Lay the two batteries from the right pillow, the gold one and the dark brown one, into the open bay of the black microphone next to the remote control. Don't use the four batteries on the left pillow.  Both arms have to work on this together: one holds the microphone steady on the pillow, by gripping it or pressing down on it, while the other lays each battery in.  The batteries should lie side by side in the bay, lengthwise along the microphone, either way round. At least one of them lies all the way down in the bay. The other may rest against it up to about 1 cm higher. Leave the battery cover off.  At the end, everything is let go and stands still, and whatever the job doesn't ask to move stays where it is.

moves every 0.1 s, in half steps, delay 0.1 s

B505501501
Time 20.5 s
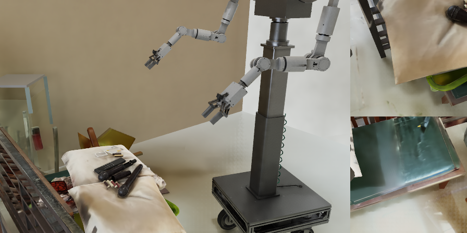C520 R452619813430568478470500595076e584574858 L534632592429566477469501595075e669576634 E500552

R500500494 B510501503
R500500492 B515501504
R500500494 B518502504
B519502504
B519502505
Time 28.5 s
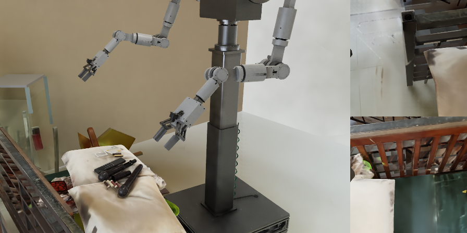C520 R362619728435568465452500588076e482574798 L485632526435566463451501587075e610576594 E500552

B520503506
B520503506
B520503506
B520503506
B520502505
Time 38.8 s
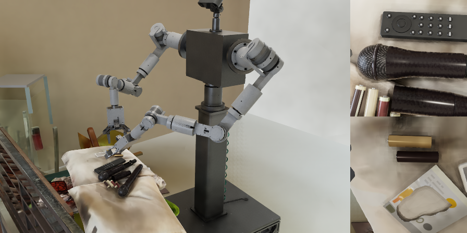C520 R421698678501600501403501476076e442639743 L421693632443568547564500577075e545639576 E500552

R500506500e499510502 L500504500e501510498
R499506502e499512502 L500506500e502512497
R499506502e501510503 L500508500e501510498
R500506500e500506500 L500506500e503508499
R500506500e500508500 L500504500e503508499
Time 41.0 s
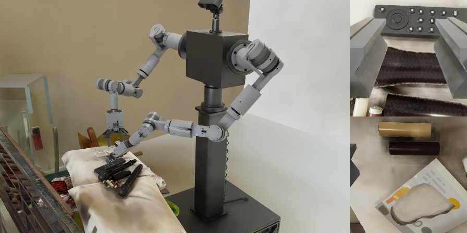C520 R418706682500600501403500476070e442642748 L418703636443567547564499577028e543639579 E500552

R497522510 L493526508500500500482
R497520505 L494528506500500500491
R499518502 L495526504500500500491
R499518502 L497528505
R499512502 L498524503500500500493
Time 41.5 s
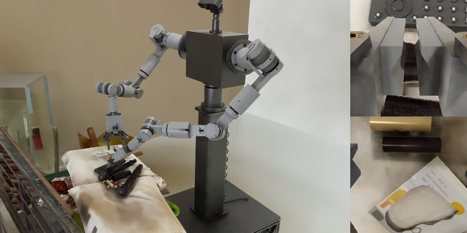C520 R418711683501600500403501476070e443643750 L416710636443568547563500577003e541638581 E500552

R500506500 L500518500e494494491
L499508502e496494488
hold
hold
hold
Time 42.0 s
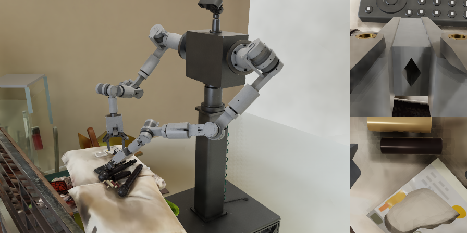C520 R418711683501600500403501477070e443644750 L416712638443567547564500577000e539637581 E500552

hold
L500504500
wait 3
L500512500
L500516500
L500508500
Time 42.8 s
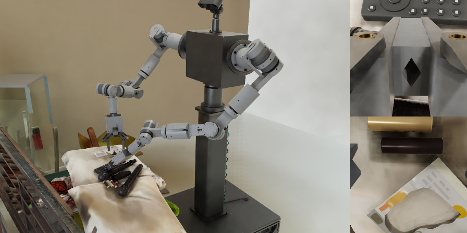C520 R418711683501600500403501477070e443644750 L415713637442567547564500577000e539637581 E500552

hold
hold
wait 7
R500512500
R500522500
R502524501500502500495
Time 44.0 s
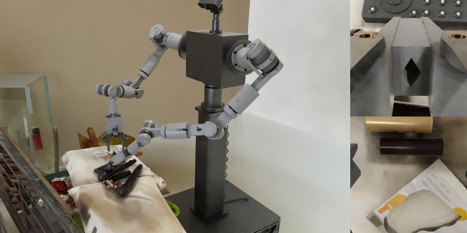C520 R417713683501600500403501477070e443644751 L415713637442567547563500577000e539637581 E500552

R501524503500502500495
R499520502500500500495
R500518500 L501502498
R500510500500500500495
R500502500500500500495
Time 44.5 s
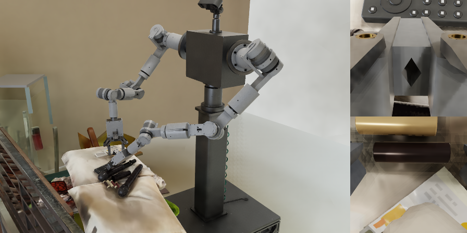C520 R417718684501600500403501477063e444645752 L415713637442567547563500577000e539637581 E500552

R500500500500500500489 L500504500
R500500500500500500489
R500502500500500500489
R500502500500500500493
R500500500500500500495 L501500498
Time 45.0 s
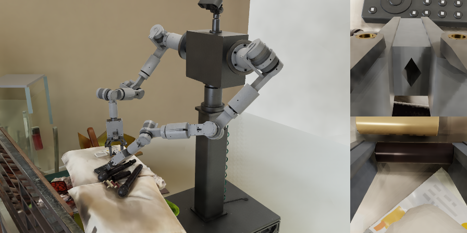C520 R417718684501600500403501477050e444645752 L415713637442566547563500577000e539637581 E500552

R500500500500500500495
R501500498500500500505
hold
L500502500
hold
R500490500
R500478500
R503454495
R506434490
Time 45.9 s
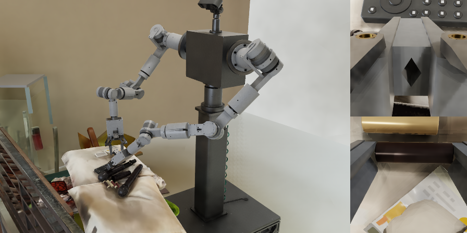C520 R418713684501600501403501477050e444644749 L415713637442567547563500577000e539637581 E500552

R522450467499480502500
R534472448499458502500
R547488430500448500500
R550496421500446500500
R547500426500452500500
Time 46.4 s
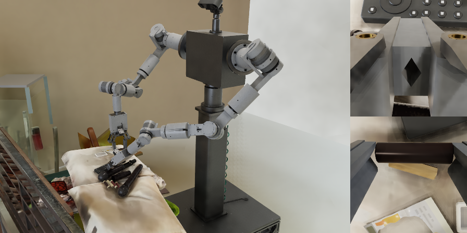C520 R427706669500600500418500443050e443639740 L415713637442567547563500577000e539637582 E500552

R539502439500460500500 L500502500
R527516460500474500500
R514528476500488500500
R507526488
R503520495
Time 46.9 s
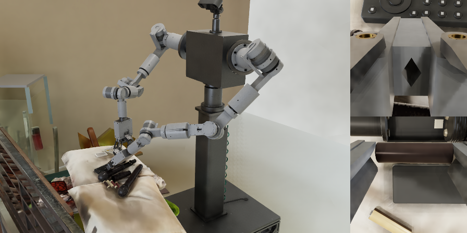C520 R434710659500600501431501427050e446635732 L415713637442566547563500577000e539637582 E500552

R501510498
hold
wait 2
R499512497
R501522494
R502520492
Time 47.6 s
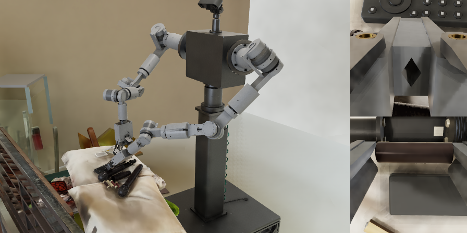C520 R434713658500600500432501427050e447635731 L415713637442566547563500577000e539637582 E500552

R502518492500502500500
R502510497
hold
hold
hold
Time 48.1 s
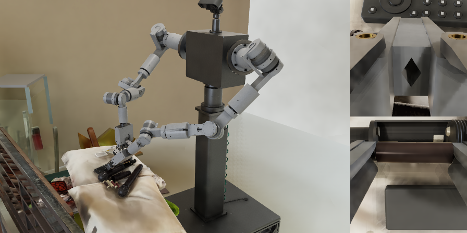C520 R434716657500600500431501428050e448635730 L415713637442566547563500577000e539637582 E500552

hold
R500504500
R500506500
R500506500
R499506502
R500506500
R500506500
R500506500
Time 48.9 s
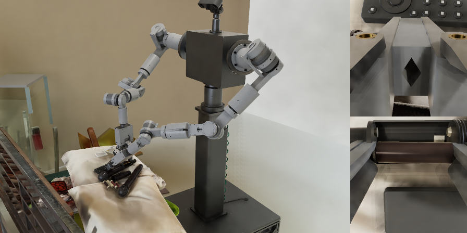C520 R434717657500600500431501428050e448635730 L415713637442566547563500577000e539637582 E500552

R500506500
R500504500
R500500500
L500502500
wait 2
R500502500500500500514
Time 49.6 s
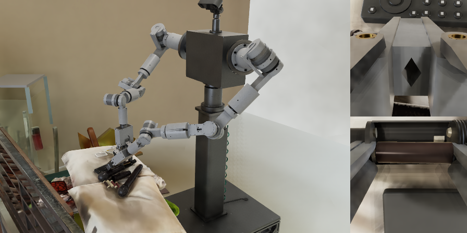C520 R434718657500600500431501428050e448636730 L415714637442566547563500577000e539637582 E500552

R500500500500500500508
R500500500500500500506
hold
hold
hold
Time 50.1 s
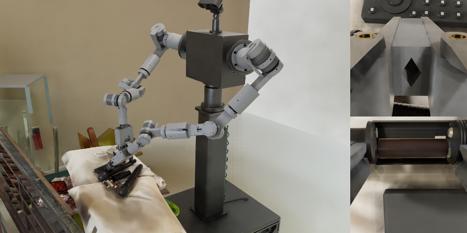C520 R434718657501600500431501428058e448635731 L415713637442566547563500577000e539637582 E500552

R500490500
R500478500
R497458505
R494442510
R481460531500522500500
R471482548500542500500
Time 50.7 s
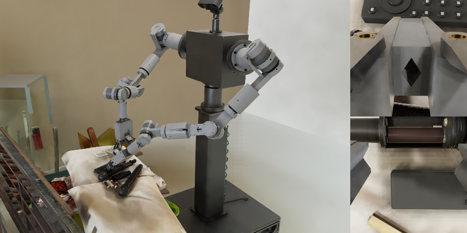C520 R433707659500600500426500432058e446636733 L415713637442566547563500577000e539637582 E500552

R463494564500550500507
R457500575500554500507
R460504569501548498509
R466504556501540498505
R477518538500526500500
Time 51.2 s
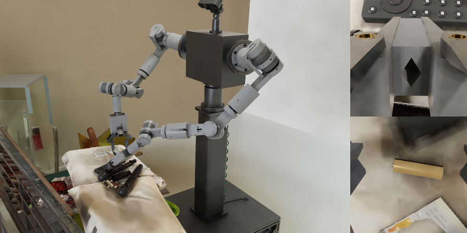C520 R423707676501600500404501472066e444641743 L415713637442566547563500577000e539637582 E500552

R488530523500514500500
R495526511500506500500 L500500500
R498520503
R499510502
hold
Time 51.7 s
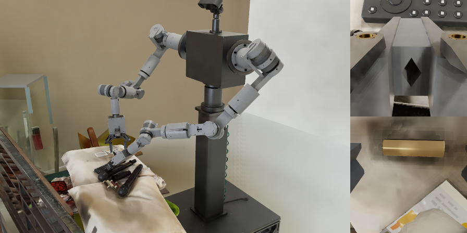C520 R421712679501600500402501478066e445644748 L415713637442566547563500577000e539637582 E500552

hold
hold
R499510502
R498520503
R498524503
R499522502
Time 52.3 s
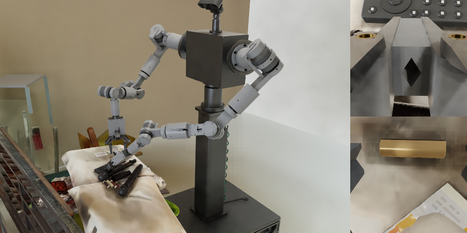C520 R421715680501600500402501478066e445644748 L415713637442566547563500577000e539637582 E500552

R500518500502502501496
R500516500
R500508500500500500495 L500502500
R500502500500500500489
R500500500500500500489
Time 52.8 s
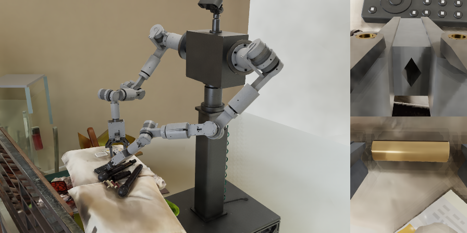C520 R420718680500600501402500479058e446644749 L415713637442566547563500577000e539637582 E500552

R499500502500500500489
R500500500500500500493
R500502500500500500495
R500502500500500500495
R500500500500500500505
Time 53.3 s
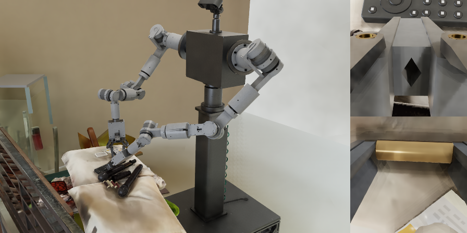C520 R421718680500600501402501479050e446644748 L415713637442566547563500577000e539637582 E500552

hold
L500500500
hold
R500490500
R500478500
R505458491500498500500
R510442483500496500500
R522458464500474500500
R535480446498452499500
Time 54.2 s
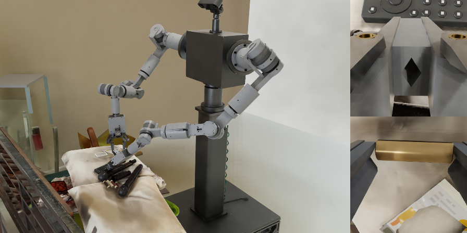C520 R423708676500600501405501469050e445641743 L415713637442566547563500577000e539637582 E500552

R542492434498446499500
R546496425500446500500
R541500433500452500500
R535502442500458500500
R525516463500476500500
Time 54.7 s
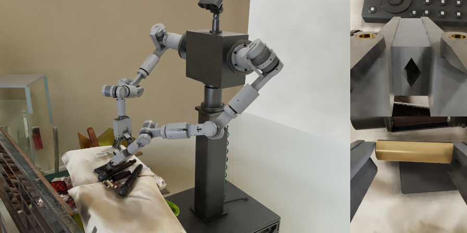C520 R434708659501600501430501429050e446636732 L415713637442566547563500577000e539637582 E500552

R514530478500490500500
R506526490 L500502500
R502520497
R501510498
hold
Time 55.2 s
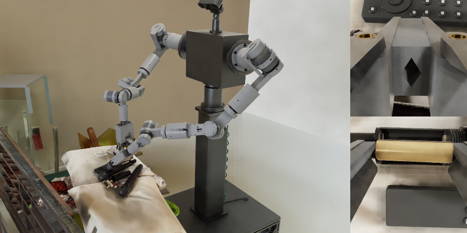C520 R436713656501600501433501426050e447634729 L415713637442566547563500577000e539637582 E500552

hold
hold
R502510497 L502500501
R504516493
R504510498
hold
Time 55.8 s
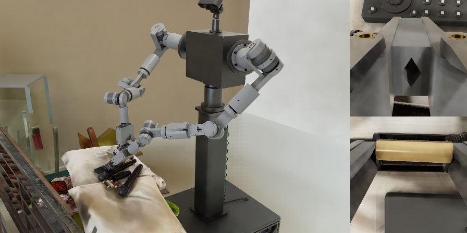C520 R436715655501600501433501426050e448634728 L415713637442566547563501577000e539637582 E500552

hold
hold
R500504500
R500506500
R499508502 L498502499
R500506500
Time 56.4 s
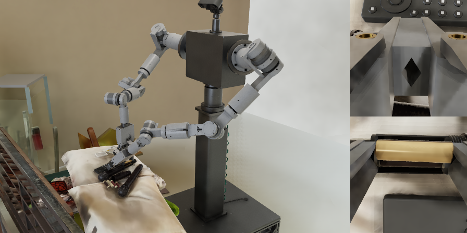C520 R436716655501600501433501426050e448634728 L415713637442566547563500577000e539637582 E500552

R500506500
R500506500
R500508500 L500500500
R500504500
R500504500
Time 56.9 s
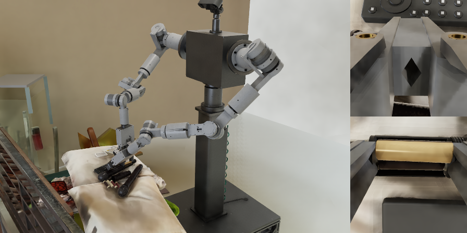C520 R436717655501600501433501426050e448634728 L415713637442566547563501577000e539637582 E500552

R502508501
R502508501
hold
R500500500
L500502500
